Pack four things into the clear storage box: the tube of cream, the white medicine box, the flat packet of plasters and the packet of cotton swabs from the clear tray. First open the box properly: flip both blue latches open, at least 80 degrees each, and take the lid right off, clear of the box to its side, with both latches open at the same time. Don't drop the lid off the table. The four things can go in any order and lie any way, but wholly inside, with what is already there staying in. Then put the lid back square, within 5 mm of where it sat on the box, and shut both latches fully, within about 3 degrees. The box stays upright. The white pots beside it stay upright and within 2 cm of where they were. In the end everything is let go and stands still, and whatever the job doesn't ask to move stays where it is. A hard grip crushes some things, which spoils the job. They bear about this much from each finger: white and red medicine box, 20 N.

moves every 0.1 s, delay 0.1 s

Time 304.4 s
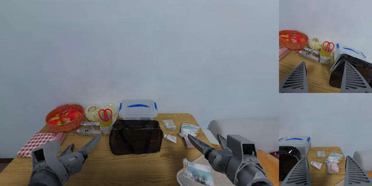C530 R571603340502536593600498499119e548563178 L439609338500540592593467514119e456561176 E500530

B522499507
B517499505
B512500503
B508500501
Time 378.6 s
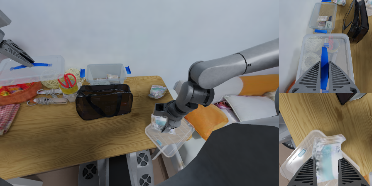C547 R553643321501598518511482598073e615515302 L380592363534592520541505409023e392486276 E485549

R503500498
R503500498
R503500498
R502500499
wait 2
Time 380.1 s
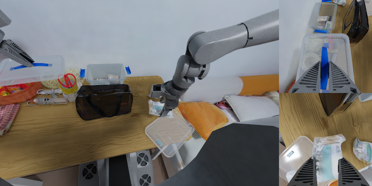C547 R547629338501598517504483598073e609503308 L380592363534592520541505409023e392486276 E485549

R481487536502497501500
R487493522
R487494523501498501500
R483493528501497501500
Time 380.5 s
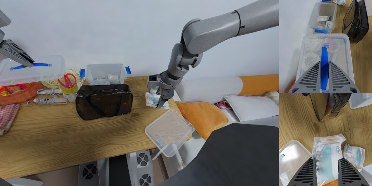C547 R542625349500598519501481598073e604499312 L380592363534592520541505409023e392486276 E485549

R481491533501497501500
R487495521
R486494522501497501500
R483492528501496501500
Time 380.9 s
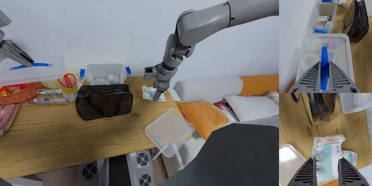C547 R537621360499598520498480598073e599496316 L380592363534592520541505409023e392486276 E485549

R480491533501496501500
R486495522e491504507
R486495521500498501500e492505507
R487495525500498501500
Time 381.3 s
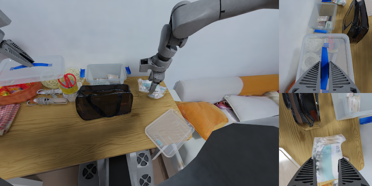C547 R531618370497598521495479598073e594495319 L380592363534592520541505409023e392486276 E485549

R482492532501497501500
R486495521
R486495522500497501500
R483492527500496501500
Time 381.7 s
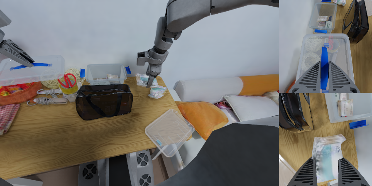C547 R526615381496598521492479597073e588495322 L380592363534592520541505409023e392486276 E485549

R480490532501496501500
R486495521e489507507
R484496519501497500500e487509508
R481496522500497500500
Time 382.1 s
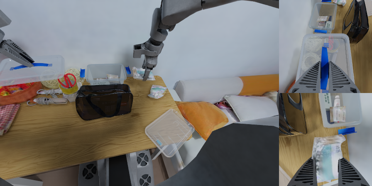C547 R520611391494597522489478597073e582495325 L381592363534592520541505409023e392486276 E485549

R476494527500496501500
R482497518500497501500
R478499512501497500500
R469499512501497500500
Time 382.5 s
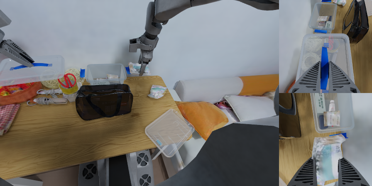C547 R514608399493597522486477596072e576497328 L381592363534592520541505409023e392486276 E485549

R464498514500496501500
R476501509500497500500
R474502503500497500500
R467502500500497500500e478514505
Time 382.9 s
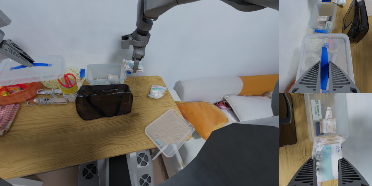C547 R501607404492597523483476596072e566500331 L381592363534592520541505409023e392486276 E485549

R462503500500497501500e475516505
R478507499
R477505499500498500500
R468503499500497500500
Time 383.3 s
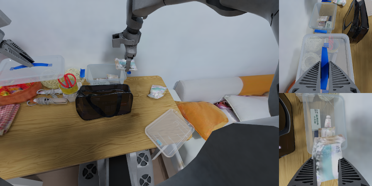C547 R489607404490597523481475595072e557504332 L381592363534592520541505409023e392486276 E485549

R462504498500497500500
R473504498
R473504498500497500500
R467503499501497500500
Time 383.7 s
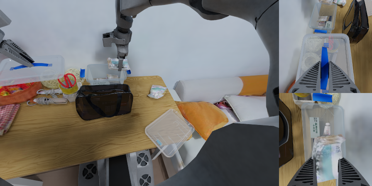C547 R479608404490597523479475595072e548507332 L381592363534592520541505409023e392486276 E485549

R460504497501496501500
R473504497500497500500
R476512498e477523495
R472520499500497500500
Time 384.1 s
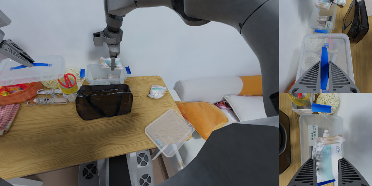C547 R467608405489596524476474594072e538512331 L381592363534592520541505409023e392486276 E485549

R474526496
R484531497
R493538498
R498536499
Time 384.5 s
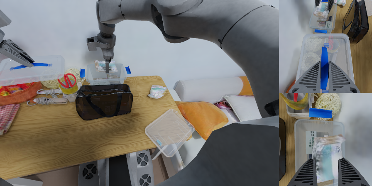C547 R459617405488596524475474593072e529523327 L381592363534592520541505409023e392486276 E485549

R499535499
R500536499
R500531498
R499523498
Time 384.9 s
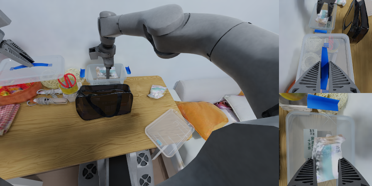C547 R459631405488596524475474593072e525533324 L381592363534592520541505409023e392486276 E485549

R499513498500499500519
R500507497499499500519
R501503499499499500511
R500503499
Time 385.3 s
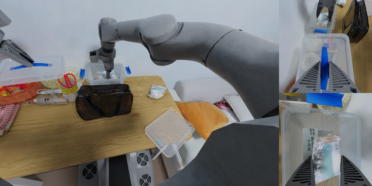C547 R459633405488596523475474593089e523537322 L381592363534592520541505409023e392486276 E485549

R500503498
R501503498
R501502499
R501490502
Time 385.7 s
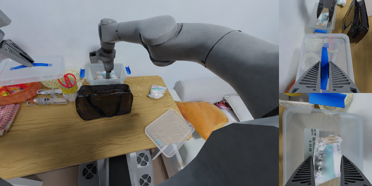C547 R459634404488597523474475593089e524536322 L381592363534592520541505409023e392486276 E485549

R501480502
R502460500
R502445497
R508437496e529456517
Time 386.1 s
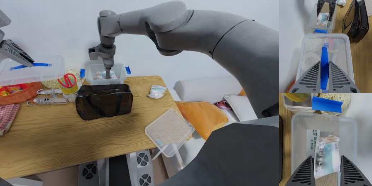C547 R459622403488597522473475593089e529527327 L381592363534592520541505409023e392486276 E485549

R513438492e533459514
R514465496
R506486501
R501496499
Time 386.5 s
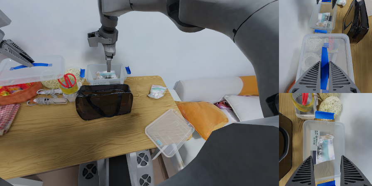C547 R463607401488597523473475593089e537515331 L381592363534592520541505409023e392486276 E485549

R500497499
R500497500
R499497500
R499498500
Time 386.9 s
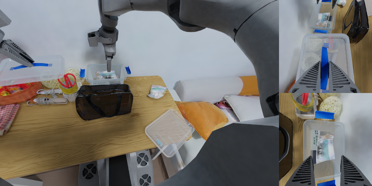C547 R463607401488597523474475593089e538515331 L381592363534592520541505409023e392486276 E485549

hold
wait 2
R514499505500500500495 L514500507
R528499511500500500495 L527501514500501500500
R535499515501500500494 L534500518
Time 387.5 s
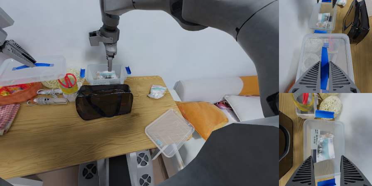C547 R468606402488597522474475593085e541514331 L385592366534592520540505409023e393485277 E485549

R521499510501500500494 L520500511
R521499511500500500494 L520500510500502500500
R529500513500499500494 L527500515
R536500515501499500494 L534502516499502500500
